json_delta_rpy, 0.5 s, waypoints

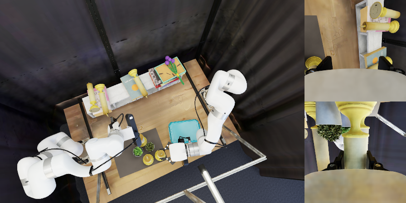R -263 39 260, 27 95 -15, -96 27 0, 40. L -29 214 405, 48 -6 -87, 87 -9 49, 89. Camera -294 112 1481, 29 -13 -95, -41 -91 0

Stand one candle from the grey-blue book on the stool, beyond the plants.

{"right": {"position": {"x": 0.7, "y": 0.0, "z": -5.6}, "rotation": {"roll": 0.1, "pitch": -0.2, "yaw": 0.4}, "grip": 0.00}}
